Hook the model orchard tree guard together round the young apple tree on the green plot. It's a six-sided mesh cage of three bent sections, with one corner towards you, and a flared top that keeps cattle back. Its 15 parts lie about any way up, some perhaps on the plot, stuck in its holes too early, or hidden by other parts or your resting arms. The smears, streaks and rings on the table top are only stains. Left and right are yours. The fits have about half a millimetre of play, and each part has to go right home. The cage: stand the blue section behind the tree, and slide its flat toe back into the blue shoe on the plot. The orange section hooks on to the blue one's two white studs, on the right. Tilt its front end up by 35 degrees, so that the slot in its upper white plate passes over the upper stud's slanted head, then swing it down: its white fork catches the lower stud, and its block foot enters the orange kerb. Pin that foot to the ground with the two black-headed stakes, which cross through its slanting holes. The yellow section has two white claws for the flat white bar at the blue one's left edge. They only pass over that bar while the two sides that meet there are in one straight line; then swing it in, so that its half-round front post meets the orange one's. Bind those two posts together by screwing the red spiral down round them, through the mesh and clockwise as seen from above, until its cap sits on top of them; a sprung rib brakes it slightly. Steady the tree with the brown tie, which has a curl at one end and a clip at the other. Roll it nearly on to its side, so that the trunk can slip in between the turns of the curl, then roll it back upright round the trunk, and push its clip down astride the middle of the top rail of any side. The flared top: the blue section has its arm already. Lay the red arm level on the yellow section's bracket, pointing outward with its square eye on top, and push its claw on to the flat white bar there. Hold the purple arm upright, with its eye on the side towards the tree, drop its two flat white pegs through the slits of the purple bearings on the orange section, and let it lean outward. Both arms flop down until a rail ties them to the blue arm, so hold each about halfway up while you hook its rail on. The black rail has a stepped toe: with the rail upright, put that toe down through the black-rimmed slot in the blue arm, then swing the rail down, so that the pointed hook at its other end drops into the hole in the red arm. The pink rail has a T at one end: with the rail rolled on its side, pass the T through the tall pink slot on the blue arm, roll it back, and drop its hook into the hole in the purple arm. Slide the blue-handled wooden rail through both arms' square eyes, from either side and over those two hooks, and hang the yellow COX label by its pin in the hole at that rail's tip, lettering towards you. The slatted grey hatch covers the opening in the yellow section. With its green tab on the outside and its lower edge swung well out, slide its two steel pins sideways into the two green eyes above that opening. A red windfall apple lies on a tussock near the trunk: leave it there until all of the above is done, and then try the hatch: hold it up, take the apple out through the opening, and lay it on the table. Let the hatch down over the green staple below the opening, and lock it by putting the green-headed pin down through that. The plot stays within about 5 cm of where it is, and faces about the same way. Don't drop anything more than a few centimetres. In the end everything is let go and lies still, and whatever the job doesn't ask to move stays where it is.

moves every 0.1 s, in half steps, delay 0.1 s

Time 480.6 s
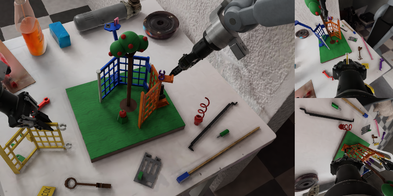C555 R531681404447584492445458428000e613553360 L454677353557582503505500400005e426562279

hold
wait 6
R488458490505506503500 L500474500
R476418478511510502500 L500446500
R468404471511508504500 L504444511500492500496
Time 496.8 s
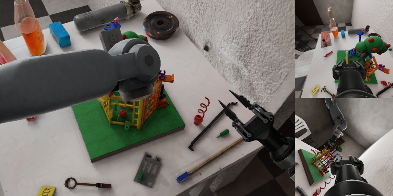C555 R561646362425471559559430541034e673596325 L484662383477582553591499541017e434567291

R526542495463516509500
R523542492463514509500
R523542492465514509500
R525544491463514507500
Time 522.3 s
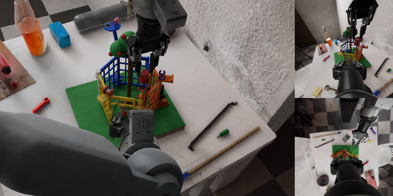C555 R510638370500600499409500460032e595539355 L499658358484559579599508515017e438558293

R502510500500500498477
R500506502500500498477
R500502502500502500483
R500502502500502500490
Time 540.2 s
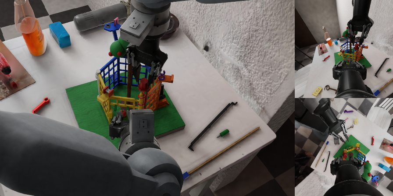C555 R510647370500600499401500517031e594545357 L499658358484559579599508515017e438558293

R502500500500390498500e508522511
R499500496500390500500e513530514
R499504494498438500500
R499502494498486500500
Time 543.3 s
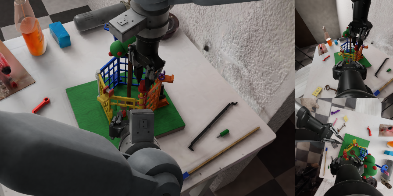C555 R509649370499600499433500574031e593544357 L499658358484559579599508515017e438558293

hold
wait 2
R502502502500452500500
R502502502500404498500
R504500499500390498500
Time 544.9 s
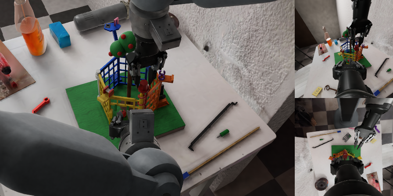C555 R510649370501600500408501460031e594547358 L499658358484559579599508515017e438558293

R500498498498500500477
R500498502500500500484
R500498502500500500490
R500498502500500500490
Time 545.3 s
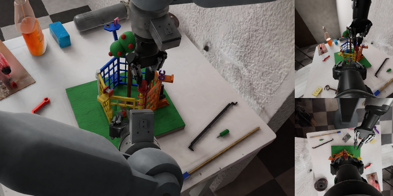C555 R510649369501600499409500460020e594547358 L499658358484559579599508515017e438558293

R500498502500500500490
R500500502500548500490
R500500502500596500490
R503500504502610500490
R502498502502610500490
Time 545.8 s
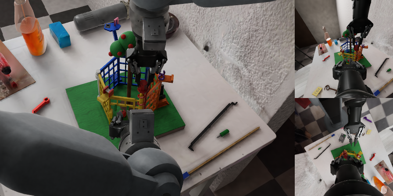C555 R509649370500600499401500515020e594546358 L499658358484559579599508515017e438558293

R502498502502610500490
R500500502500608500490e507516507
R502506502500560500490e503512506
R500512500500514500490
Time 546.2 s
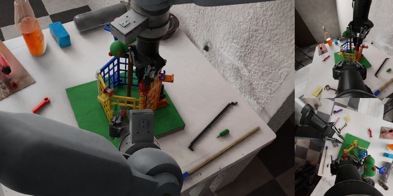C555 R510649370499600499432500574020e594547358 L499658358484559579599508515017e438558293

R500514500
R500512500
R502508500500502500514e493486493
R502504500500502500513e493484493
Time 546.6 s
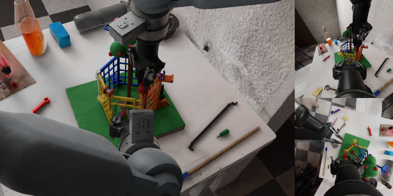C555 R509651370499600499433500574021e594547358 L499658358484559579599508515017e438558293

R503500504502500498510
hold
hold
hold
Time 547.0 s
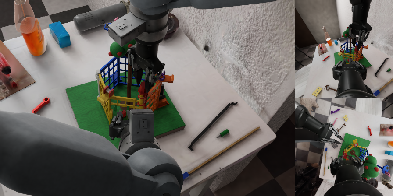C555 R509651370500600499433500574031e593545358 L499658358484559579599508515017e438558293

hold
R502500502500452500500
R502500500500404500500
R502500500500390500500
R502500498500390498500e508518509
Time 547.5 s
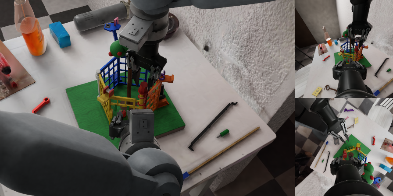C555 R510650371500600500401500517031e593546358 L499658358484559579599508515017e438558293

R504500497500390498500e510526512
R497502492496390501500
R497502492496438501500
R499502492498488500500
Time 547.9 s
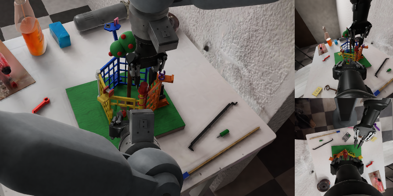C555 R510650370501600499409501459031e594548359 L499658358484559579599508515017e438558293

R497502496
R499502496
R499502496
R499502496
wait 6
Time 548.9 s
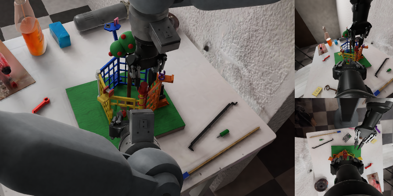C555 R510651369501600499408501460031e594548359 L499658358484559579599508515017e438558293

R500502500
R500502502
R502502502500498502478
R500500502500498502478
R502500500500500500484
R500500500500500498490
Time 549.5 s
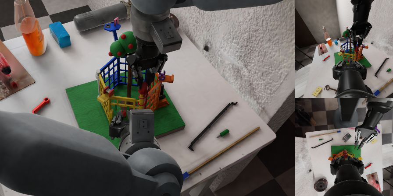C555 R510651370500600499408500460019e595548359 L499658358484559579599508515017e438558293

R500500500500500498491
R500500500500500500491
R500500500500548500490
R500500500500594500490
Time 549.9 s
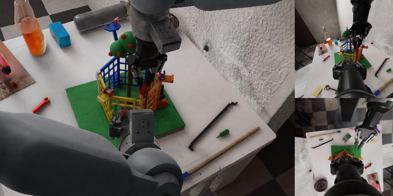C555 R510651369500600499404500474019e594548359 L499658358484559579599508515017e438558293

R503498504502608498490
R503498504502610498490
R500498502500610500490e507514507
R500498502500610500490e510518508
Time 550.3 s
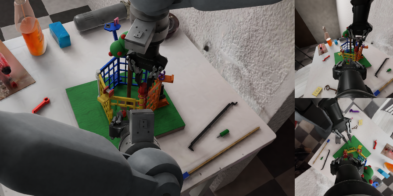C555 R510651370500600499415500553019e594548359 L499658358484559579599508515017e438558293

R500504500500562500490
R498510500500512500490
R498510500
R500504500500500500514e493484493
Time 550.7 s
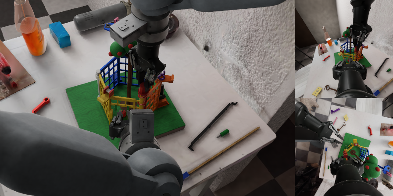C555 R510652370500600499432500574019e595550359 L499658358484559579599508515017e438558293

R500500502500500500513e492480491
R501498504502500500511
hold
hold
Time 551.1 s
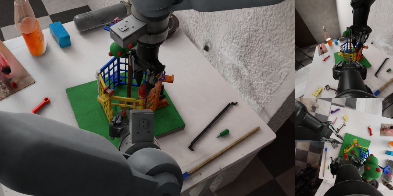C555 R510653370499600499433500574032e594548359 L499658358484559579599508515017e438558293

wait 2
R500498502500452500500
R500500502500404500500
R504500501502390498500
R504500501502390498500
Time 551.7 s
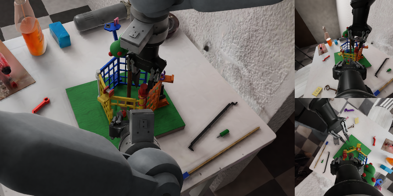C555 R509653370499600499404500527032e594548359 L499658358484559579599508515017e438558293

R502498500500390498500e510520508
R502498498500390500500e515530514
R499502496498438500500
R499502494498486500500
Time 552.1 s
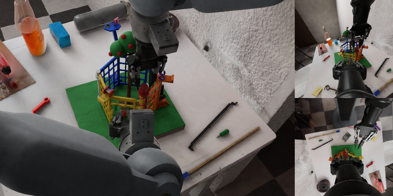C555 R510652370501600500409501460032e594550359 L499658358484559579599508515017e438558293

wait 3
R500504500
R500506500
R500504500500500500477
R500502500500500500477
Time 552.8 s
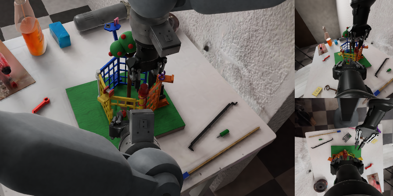C555 R510653370501600499409500460026e595550360 L499658358484559579599508515017e438558293

R500502500500500500484
R500502500500500500490
R500500500500500500490
R500500500500500500490
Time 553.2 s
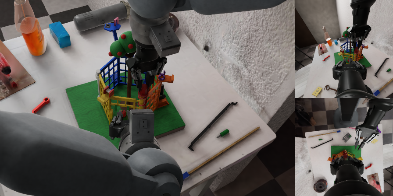C555 R510653369500600499406500465020e594550360 L499658358484559579599508515017e438558293

R500500500500540500490
R500500500500580500490
R502498502500592500490
R502498502500592500490
R502500502500552498490
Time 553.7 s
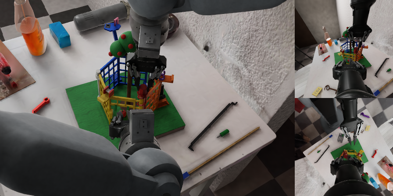C555 R510653370500600499403500523020e594550360 L499658358484559579599508515017e438558293

R502502502500512498490
R500504500
R502506500
R502504500
R502504500
R502504500
R502504500
R502504500
R502504500
R502504500
R502504500
R500504500
R500502500
R500502500500500500514
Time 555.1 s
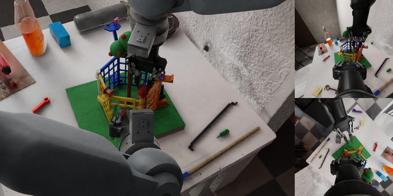C555 R510653370500600499404500528021e594550360 L499658358484559579599508515017e438558293

R500502500500500500513
R500502500500500500511
hold
hold
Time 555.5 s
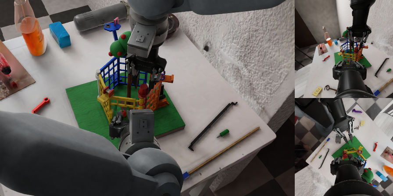C555 R510653370500600499404500528032e594550360 L499658358484559579599508515017e438558292

hold
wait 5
R500484500 L490520477488502500513
R500470500 L482540457477506498513
R498462500 L481538455479504496509
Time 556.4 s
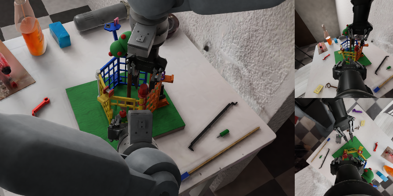C555 R510652370501600499404501528032e594549359 L497662354486566574599508512027e435558289

R498460502 L481538453479504496500
R498460502 L482542448475506497500
R498462502e502468487 L479538453477504498500
R498476502e497470486 L481536455479504498500
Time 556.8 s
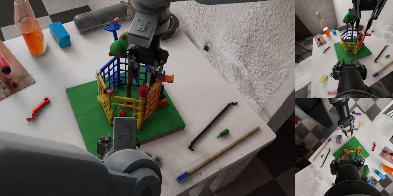C555 R510645369500600498404501528032e595546358 L494670344490577563599507507029e429557281

R499490506 L480542449475506497500
R501496504 L481538453477504498500
R498496502 L478538457479504498500
R498496502 L479540455477504496500
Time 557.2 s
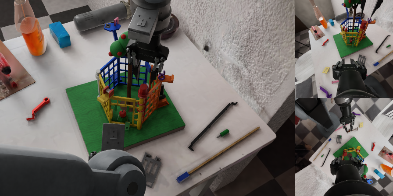C555 R510644370500600499404500528032e594543357 L491679333494587549600506501029e426557275

Re494482491 L476536460479502498500
Re494480491 L484520481490502500500
R501496506 L487518482492500499500
R500496502 L490518479489502498500
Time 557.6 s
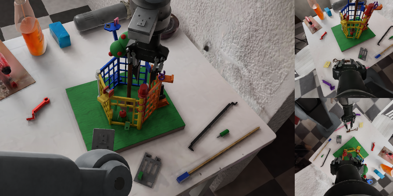C555 R510644370500600499404500528032e593541356 L488684327496592540600505499029e424556272

R500496502 L488518480489502498500
R498496502 L489514486492500499500
L492512487492500499500
L494510491e495508493
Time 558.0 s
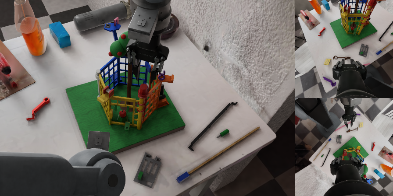C555 R510644370500600499404500528032e593540355 L486688323498594533600504497029e423557270

Re497486492 L493508493496500501500e495510493
Re497486492 L494508491
R501496504 L495508493496500499500
L494510491
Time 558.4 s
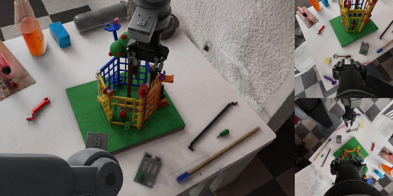C555 R510644370500600499404500528032e593540355 L486689321498595530600503496029e423558270

L495508495496500501500
L497504496
hold
hold
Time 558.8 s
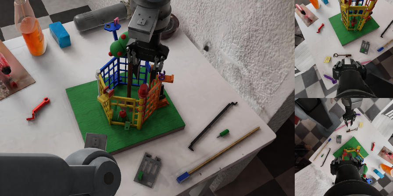C555 R510644370500600499404500528032e593539355 L485690320498596529600503496029e423558270

hold
L498520509
L497536515
L498534513
L498526513
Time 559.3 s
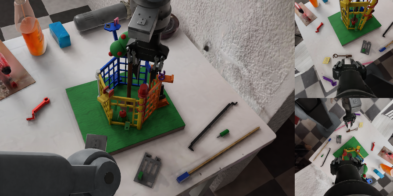C555 R510644370500600499404500528032e593539355 L485695322497596529600504496029e424561273

L500524510
L500522510
L499516506
L499512506e498512500
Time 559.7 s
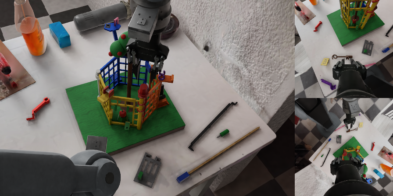C555 R510644370500600499404500528032e593539355 L484699324498596529600504496029e424564276

L501512506
L499514504
L499512506
L501510504
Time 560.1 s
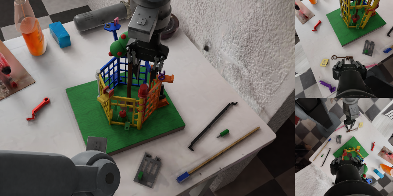C555 R510644370500600499404500528032e593539355 L484702324497596529600504497029e425566277

L501506504
L500506502
L502504502502500498471
L502502502502500498471
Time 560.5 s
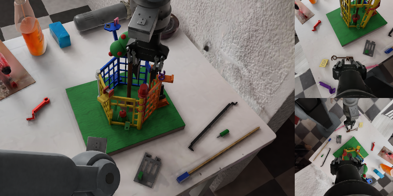C555 R510644370500600499404500528032e593539355 L485702325498596529600503496019e425566277

L500500500500500500481
L500500498500500500487
L500500498500500500487
L500500498500500500487
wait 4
R494498491499500516495 L500472500
R489496484498498531495 L500442500
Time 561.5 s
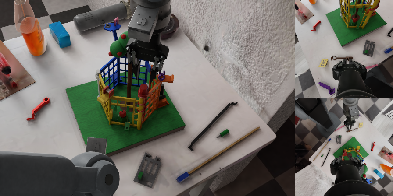C555 R508643370495600499404496528032e596540355 L484701324498596529600503497014e424565275

R499496486498498521500 L503452506
R498500480496498521500 L502454498513500492490
R488498478496500533500 L497442486521500484490
R495510472495500538500 L502438477527502479490
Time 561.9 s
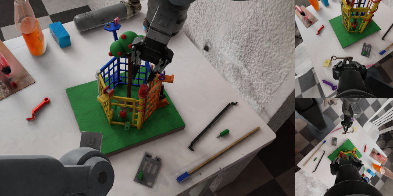C555 R506642368474597498407476528028e610543356 L483689324503593537600498497014e420562260

R495522464494500536500e591562510 L506444477530504476490
R495528460492500534500e587572508 L502462479530502474490e476548315
R493526461490502536500 L500474488528502475490e495566318
R493528463488504537500 L496484491528502475490
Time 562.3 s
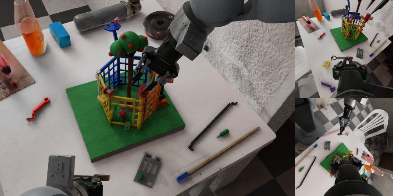C555 R504645363449586495417453531028e627554357 L484680321520580556598482491014e415569226

R495532462488504535500 L491488496528500475490
R495540464490506534500 L490498514526502475490
R495546464490506534500 L492498536528504475490
R498546466489506528500 L492506554523508481490
